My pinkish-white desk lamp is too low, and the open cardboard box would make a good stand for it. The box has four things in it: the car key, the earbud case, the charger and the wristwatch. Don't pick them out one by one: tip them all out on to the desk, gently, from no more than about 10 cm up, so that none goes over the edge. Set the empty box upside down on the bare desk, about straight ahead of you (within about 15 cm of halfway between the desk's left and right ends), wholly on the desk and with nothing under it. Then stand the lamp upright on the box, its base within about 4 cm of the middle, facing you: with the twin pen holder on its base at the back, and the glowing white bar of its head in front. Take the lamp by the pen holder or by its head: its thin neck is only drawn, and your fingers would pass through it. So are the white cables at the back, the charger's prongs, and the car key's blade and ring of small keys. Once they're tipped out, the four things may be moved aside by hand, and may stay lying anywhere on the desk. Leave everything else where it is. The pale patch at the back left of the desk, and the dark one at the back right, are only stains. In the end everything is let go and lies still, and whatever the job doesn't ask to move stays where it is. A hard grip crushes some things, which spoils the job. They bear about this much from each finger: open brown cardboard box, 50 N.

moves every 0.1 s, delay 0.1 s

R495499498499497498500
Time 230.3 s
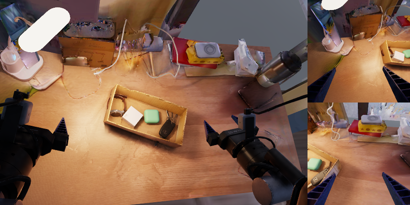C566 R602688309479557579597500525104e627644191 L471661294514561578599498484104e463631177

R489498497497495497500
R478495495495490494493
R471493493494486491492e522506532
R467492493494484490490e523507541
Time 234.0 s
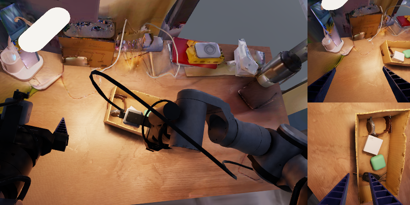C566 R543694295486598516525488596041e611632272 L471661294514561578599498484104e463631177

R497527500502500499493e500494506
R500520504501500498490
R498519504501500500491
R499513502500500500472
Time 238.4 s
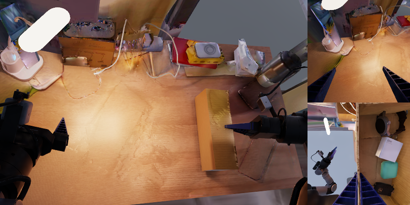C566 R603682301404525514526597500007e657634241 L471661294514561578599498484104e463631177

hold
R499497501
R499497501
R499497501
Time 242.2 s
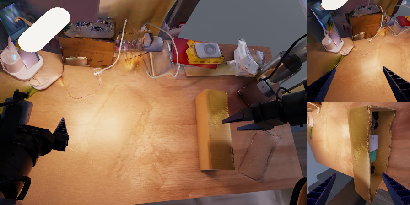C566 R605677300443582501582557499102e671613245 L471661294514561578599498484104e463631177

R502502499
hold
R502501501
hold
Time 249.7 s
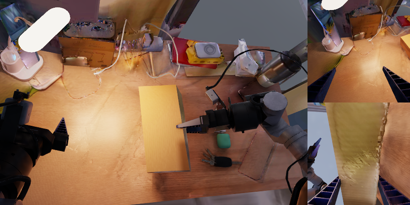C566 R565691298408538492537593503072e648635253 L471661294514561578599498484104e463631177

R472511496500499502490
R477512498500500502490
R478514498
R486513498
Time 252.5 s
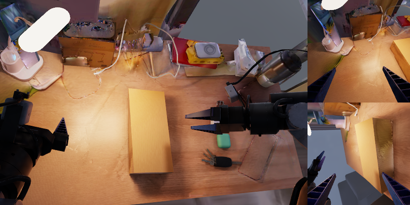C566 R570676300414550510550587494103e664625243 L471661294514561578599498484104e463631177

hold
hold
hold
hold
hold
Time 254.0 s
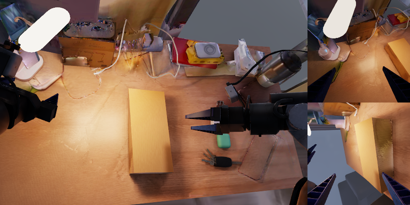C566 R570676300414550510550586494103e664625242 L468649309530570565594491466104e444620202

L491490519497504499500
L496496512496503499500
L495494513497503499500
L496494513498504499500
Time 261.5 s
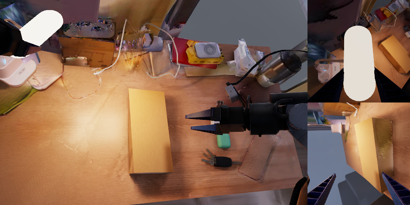C566 R570676300414550510550586494103e664625242 L464639328547578541581480445060e443603241

L498497490
L499498490500502500490e494493489
L501497488e493491487
L500497486499502501490
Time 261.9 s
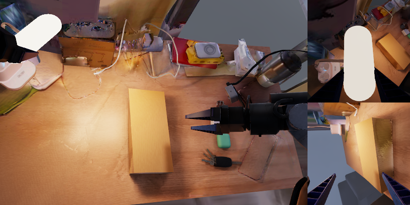C566 R570676300414550510550586494103e664625242 L463637324549577541580480443060e441601238

L502497485499503500490
L501495486500503500490
L500497490
L502498490500502500490
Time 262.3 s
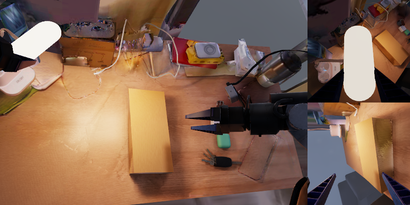C566 R570676300414550510550586494103e664625242 L464635319550578538578480440060e439600233

L505497488500503500490
L506496487500504500490e495492489
L506496487500504500490e495491488
L505498487500503501490
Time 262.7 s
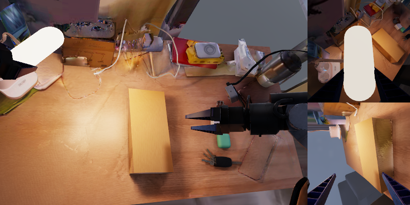C566 R570676300414550510550586494103e664625242 L466633314552577537575480437060e437598230

L505498488499503501490
L507496489500503500490
L509496489500504500490
L509497489500504500490
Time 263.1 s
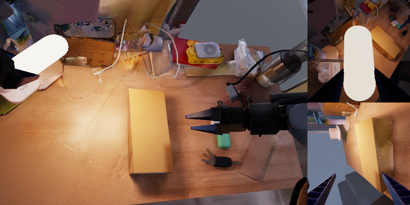C566 R570676300414550510550586494103e664625242 L468632309553578534572480433060e436597227

L509496489500504500490
L509497489500504500490e497492492
L509497489500503500490e497491491
L508498489499503501490
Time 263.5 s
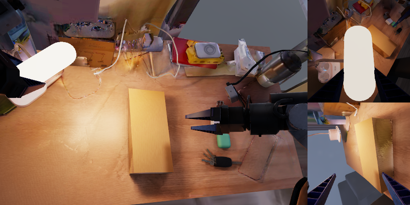C566 R570676300414550510550586494103e664625242 L472630305555577531568480429060e435596224

L509498490499504500490
L510497491500504500490
L511498491500504500490
L511497490500504500490
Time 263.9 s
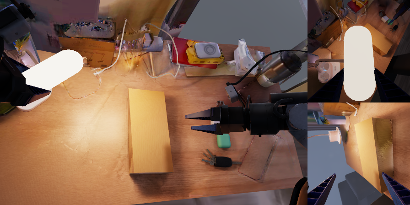C566 R570676300414550510550586494103e664625242 L476629301557578528564480426060e435594222

L511497491500503500490e499494495
L511498491500503500490e499493495
L511498491500504500490
L508498492499503500490
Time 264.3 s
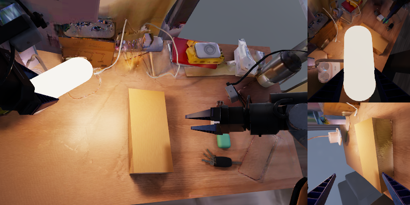C566 R570676300414550510550586494103e664625242 L480628297558578525560480422060e434593221

L509498493499503500490
L511499493500503500490
L513498493500504500490
L512498493500504500490
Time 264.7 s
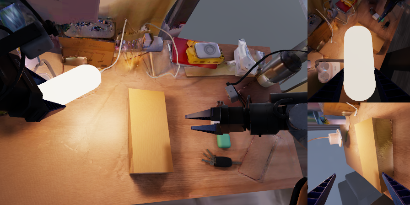C566 R570676300414550510550586494103e664625242 L484627293559578522556480420060e434592220

L513498492500504500490
L513498492500504500490
L512498493500504499490e499494498
L509499495e499494498
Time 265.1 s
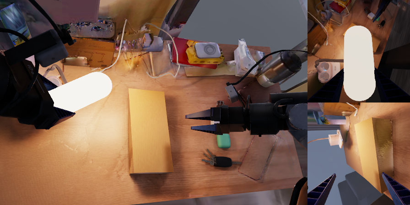C566 R570676300414550510550586494103e664625242 L490626290560578519551480417060e434592220

L508501495499502500490
L511500495500503500490
L514499495500504500490
L514499494500504500490
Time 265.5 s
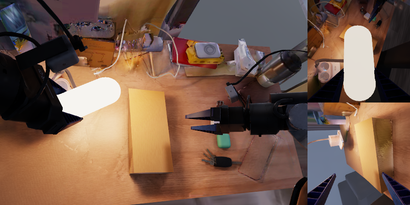C566 R570676300414550510550586494103e664625242 L494625288561577516548480415060e434591220

L514499494500504500490
L514499495500504500490
L514500495500504500490
L509500496
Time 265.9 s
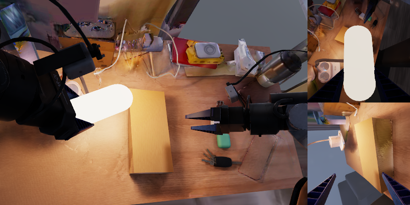C566 R570676300414550510550586494103e664625242 L499625285562577513543480412060e434590222

L510500497499502500490
L512500497499503500490
L515500496500504500490
L514500497500503500490
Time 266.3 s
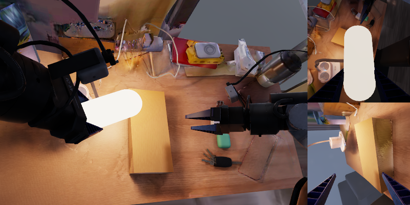C566 R570676300414550510550586494103e664625242 L504625284562578510539480410060e435589224

L514500497500503500490
L515500497500504500490
L515500496500504499490
L512500497
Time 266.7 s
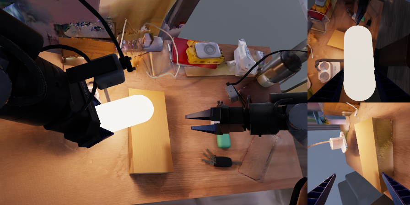C566 R570676300414550510550586494103e664625242 L509624282562578507535480408060e435589227

L512501498500502500490
L514501498500503500490
L515500498500504500490
L515501497500504500490
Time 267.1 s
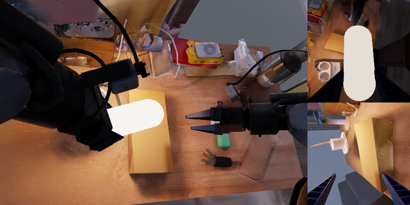C566 R570676300414550510550586494103e664625242 L515624281563578504532480407060e436590230

L515501497500504500490
L515501497500503499490
L515500498500503500490
L512501498500503500490
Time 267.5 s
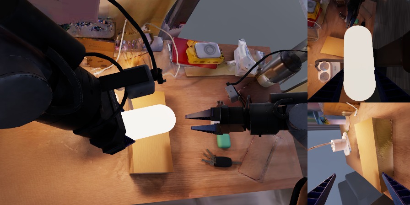C566 R570676300414550510550586494103e664625242 L520624279563578501527480406060e437591234

L512501498500504500490
L513501498500503500490
L515500497500503500490
L515501497500504500490
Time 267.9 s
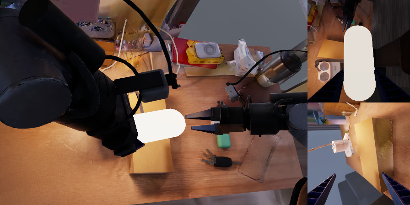C566 R570676300414550510550586494103e664625242 L526624278563578499523480405060e439592239

L516501498500504500490
L515501498500503500490
L515500497500504500490
L512500498500503500490
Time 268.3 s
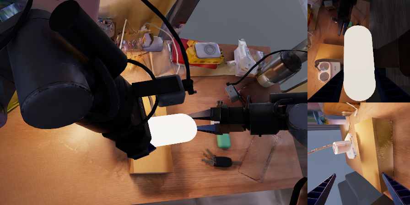C566 R570676300414550510550586494103e664625242 L532624276563578496518480404060e442593244

L512501498500503500490
L513502498500503500490e509508514
L515502497500504500490
L515501497500504500490
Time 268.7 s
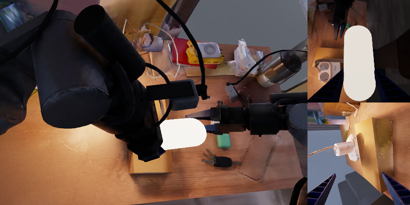C566 R570676300414550510550586494103e664625242 L537625275563578493514480403060e445595249

L514501497500503500490
L512502498500503500490
L511502499
L509501499500502500490
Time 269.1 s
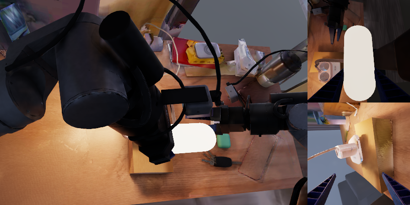C566 R570676300414550510550586494103e664625242 L542625274562578490510480403060e449596254

L508502499
L508503499500502500490
L508503499
L507502500500502500490
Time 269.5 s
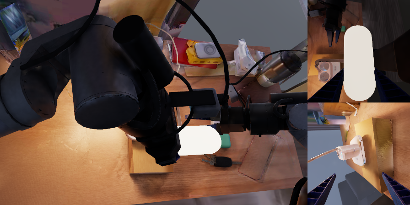C566 R570676300414550510550586494103e664625242 L545626273562578489508480402060e451597256

L506502500
L506502500500502500490
L505502500
L505502500
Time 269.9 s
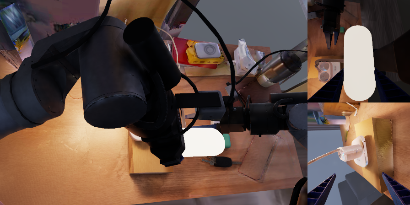C566 R570676300414550510550586494103e664625242 L547626273562578488505480402060e453598258

L505503500500501500490
L506502499
L505502499500502500490
L505502500
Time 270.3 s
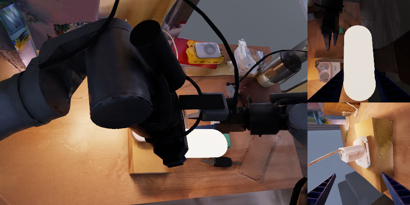C566 R570676300414550510550586494103e664625242 L549627272562577487504480402060e454598259

L505503500
L505503500499501500490
L505503500
L503502500
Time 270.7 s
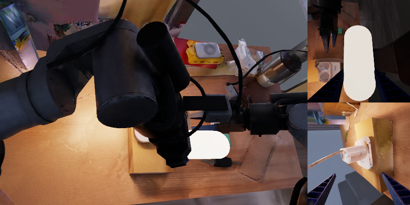C566 R570676300414550510550586494103e664625242 L550628272562577485503479402060e455599260

L502502500
hold
hold
hold
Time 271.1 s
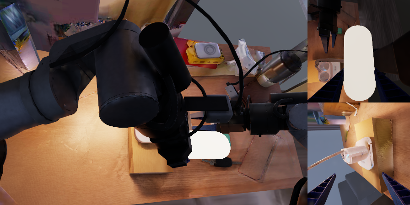C566 R570676300414550510550586494103e664625242 L551628272562577485502479402060e456599260

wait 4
L500501501
L500503501
L500504500
L500505499
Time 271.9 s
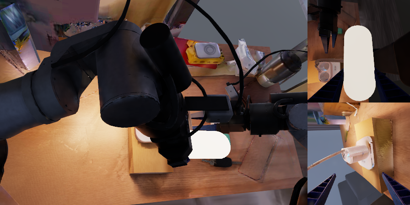C566 R570676300414550510550586494103e664625242 L551629272562577485502479402060e456599261

L500504499
L500504499
L500503499
L499503499
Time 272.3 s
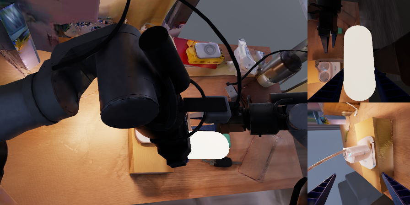C566 R570676300414550510550586494103e664625242 L551630272562577485502479402060e456600260

L499503500
L499504500
L499504500
L500500500
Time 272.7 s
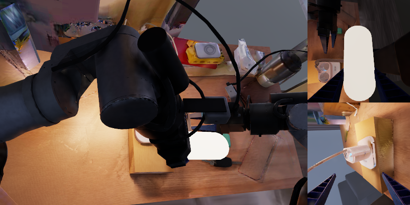C566 R570676300414550510550586494103e664625242 L551630272562577485502479402060e456600260

hold
hold
hold
L500501500500500499540
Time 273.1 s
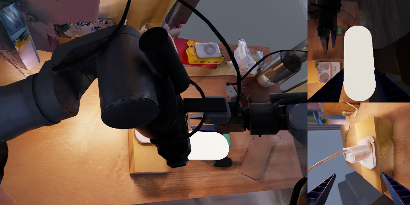C566 R570676300414550510550586494103e664625242 L551630272562577485502479402060e456600260

L500500500500500499540
L499500499500500500538
L499501499500500501518
L495496501
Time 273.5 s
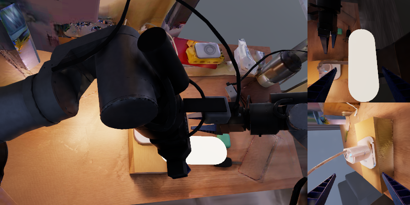C566 R570676300414550510550586494103e664625242 L551630272562577485502479402101e455600260

L491491502
L485481504
L480475504
L475474506
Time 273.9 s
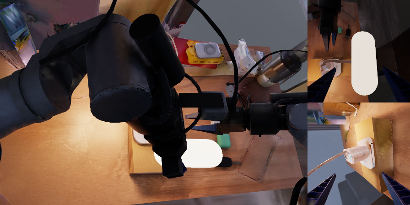C566 R570676300414550510550586494103e664625242 L547625273562577485502479402103e454598259

L472477506
L478486505
L485494503
L489497501
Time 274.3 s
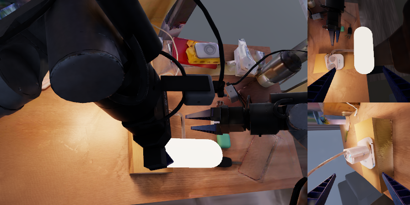C566 R570676300414550510550586494103e664625242 L538618275562577485502480402103e450593255

L490497501
L492498501e493492492
L492498501e493490491
L493499501
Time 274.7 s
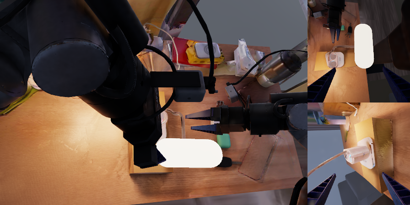C566 R570676300414550510550586494103e664625242 L534617275562577485502480402103e447591253

L494498501
L494499500
L495499501
L495499500
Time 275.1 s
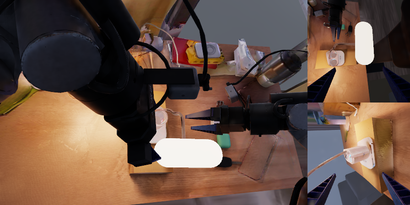C566 R570676300414550510550586494103e664625242 L532616276562577485502480402103e446590251

L496499500e496492494
L496499500e495491493
L496499501
L496499501
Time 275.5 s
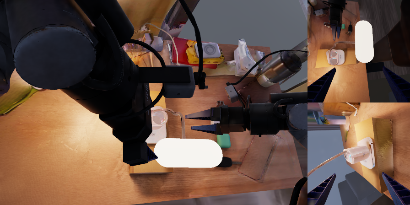C566 R570676300414550510550586494103e664625242 L530615276562577485502480402103e445588249

L495499500
L495499500
L495499500
L495499500
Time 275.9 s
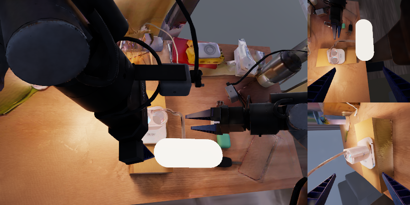C566 R570676300414550510550586494103e664625242 L528615276562577485502480402103e444587249

L495499500e496493494
L497499500e497493495
hold
hold
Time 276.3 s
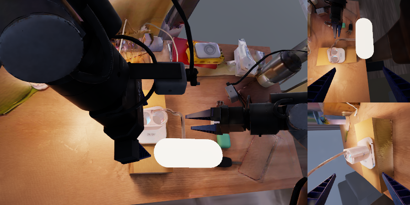C566 R570676300414550510550586494103e664625242 L527615277562577485502480402103e443585247

hold
hold
hold
hold
